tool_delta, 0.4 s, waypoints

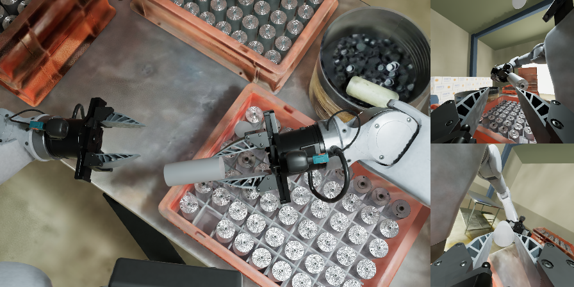R 9 705 177, -98 10 -17, -19 -43 88, 34. L -122 735 228, 94 -31 -11, -11 0 -99, 48. Camera 999, 0 96 29, 100 0 0

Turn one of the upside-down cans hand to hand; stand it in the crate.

R506520485472515516486 L500500500500500500501
